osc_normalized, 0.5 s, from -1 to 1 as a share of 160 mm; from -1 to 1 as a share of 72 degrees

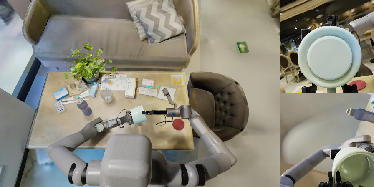R 331 -37 290, -4 100 6, 26 7 -96, 6. L 348 10 187, 24 -93 28, -91 -31 -26, 47. Camera -7 -39 1275, 43 2 -90, 1 -100 -2

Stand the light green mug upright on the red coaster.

[0.000, -0.064, -0.057, -0.067, 0.002, -0.024, 1.00, -0.075, 0.407, 0.011, 0.042, 0.045, 0.031, -0.53]
